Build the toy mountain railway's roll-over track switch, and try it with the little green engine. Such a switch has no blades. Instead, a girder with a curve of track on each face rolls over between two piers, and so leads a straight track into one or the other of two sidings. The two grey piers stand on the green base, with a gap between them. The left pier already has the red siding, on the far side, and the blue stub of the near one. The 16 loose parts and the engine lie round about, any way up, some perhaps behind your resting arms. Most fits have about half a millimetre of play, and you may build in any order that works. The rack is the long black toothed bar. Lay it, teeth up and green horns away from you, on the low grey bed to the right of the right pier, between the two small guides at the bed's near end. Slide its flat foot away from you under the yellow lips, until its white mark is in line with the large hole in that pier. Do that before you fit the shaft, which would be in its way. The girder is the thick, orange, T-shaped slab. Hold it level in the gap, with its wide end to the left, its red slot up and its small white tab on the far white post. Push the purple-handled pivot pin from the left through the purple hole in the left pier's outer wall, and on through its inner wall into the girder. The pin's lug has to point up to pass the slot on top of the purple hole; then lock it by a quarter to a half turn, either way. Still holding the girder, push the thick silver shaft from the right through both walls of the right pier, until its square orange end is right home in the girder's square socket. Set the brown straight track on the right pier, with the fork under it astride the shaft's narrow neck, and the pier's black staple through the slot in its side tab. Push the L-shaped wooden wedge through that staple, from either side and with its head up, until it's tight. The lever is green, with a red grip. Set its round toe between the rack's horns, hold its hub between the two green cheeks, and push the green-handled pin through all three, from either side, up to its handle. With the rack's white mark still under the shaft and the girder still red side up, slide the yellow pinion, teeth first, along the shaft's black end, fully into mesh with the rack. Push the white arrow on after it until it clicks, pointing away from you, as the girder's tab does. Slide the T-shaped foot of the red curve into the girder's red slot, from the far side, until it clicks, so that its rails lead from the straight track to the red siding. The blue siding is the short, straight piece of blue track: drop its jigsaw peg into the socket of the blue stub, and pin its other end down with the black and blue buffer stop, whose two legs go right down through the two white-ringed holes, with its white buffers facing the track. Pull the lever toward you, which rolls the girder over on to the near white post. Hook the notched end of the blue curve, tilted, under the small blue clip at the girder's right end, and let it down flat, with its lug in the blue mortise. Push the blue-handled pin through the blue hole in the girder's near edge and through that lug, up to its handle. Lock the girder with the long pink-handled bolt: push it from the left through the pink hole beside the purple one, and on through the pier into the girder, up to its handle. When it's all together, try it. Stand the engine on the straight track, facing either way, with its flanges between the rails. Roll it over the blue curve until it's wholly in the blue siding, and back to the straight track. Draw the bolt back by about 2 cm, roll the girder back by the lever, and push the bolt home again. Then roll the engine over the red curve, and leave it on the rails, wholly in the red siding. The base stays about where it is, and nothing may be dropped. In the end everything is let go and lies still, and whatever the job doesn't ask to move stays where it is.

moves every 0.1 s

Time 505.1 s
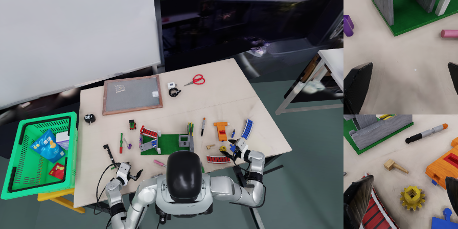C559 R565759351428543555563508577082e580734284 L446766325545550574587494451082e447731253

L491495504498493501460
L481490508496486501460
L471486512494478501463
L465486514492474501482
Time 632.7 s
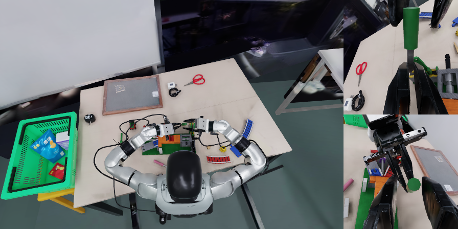C559 R508713360406527523512465593029e582707315 L505725364588529538519551416006e433710314

R496502504
R497502505
R499501504
R501501503
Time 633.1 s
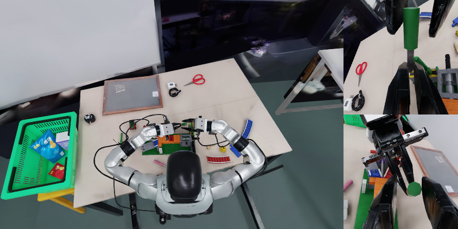C559 R507713360406527522512466593029e581707316 L505725364588529538519551416006e433710314

R502500503
R501500503
R501500503500501499471
R501500502500501499471
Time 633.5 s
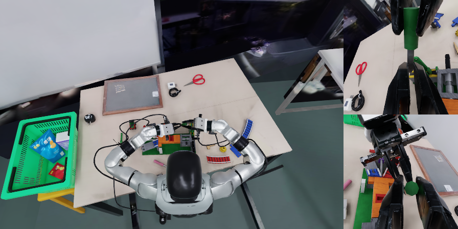C559 R507713361407527523513465593014e581707317 L505725364588529537519551416006e433710314

R501500501500501499485
R501501500500501500487
R501501500500500500487
R501501501500501500487
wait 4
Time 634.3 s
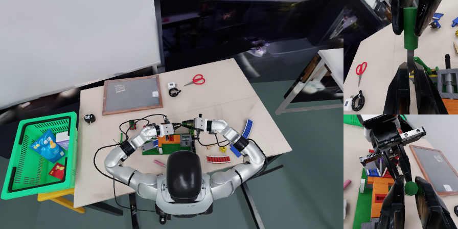C559 R507713361407527524513465593013e581707317 L505725364588529537519552416006e433710314

L500500500500500500517
L500500500500500500517
L500500500500500500512
R498498498
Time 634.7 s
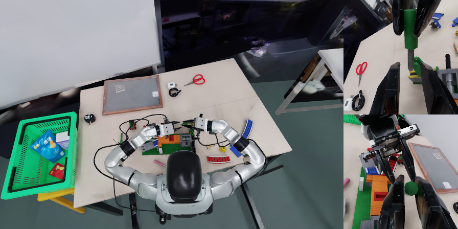C559 R508714361407528525515466593013e581707316 L505724364588529538519552416021e433710314

R498498498
R498498498
R498498499
R499498499
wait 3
L491497496
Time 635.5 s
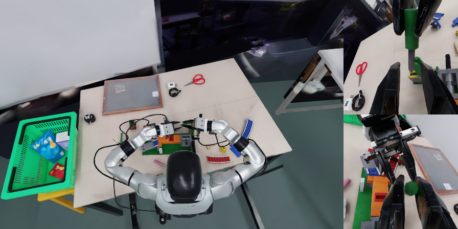C559 R507714361407528524514466593013e581707316 L504724365588529538519552417022e433710314

L483494492
L475496501497497501500
L475498512494495502500
L468507532490489505510
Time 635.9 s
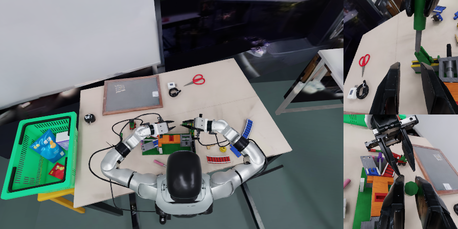C559 R507714361407528524514465593013e581707316 L497723365586532540520551416022e431707310

L460513545487483508510
L453521548483479509505
L448527546481477511500
L443530540480475511500
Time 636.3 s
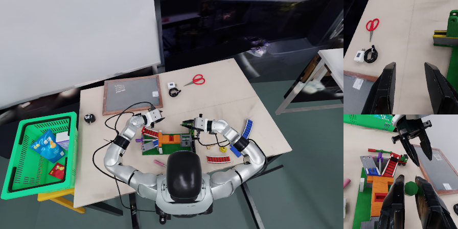C559 R507714361407528525514465593013e581707316 L481728382569550552537538415031e434706316

L439532535479474512500
L435534525477473511500
L433535517476472510500
L431536504475470510500
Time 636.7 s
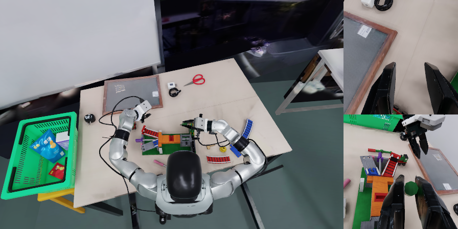C559 R507714361407528525514465593013e581707316 L460738391545571554559522423031e439704322

L431536495474470509500
L433536482474469508500
L435535473474468507500
L442533460474467506500
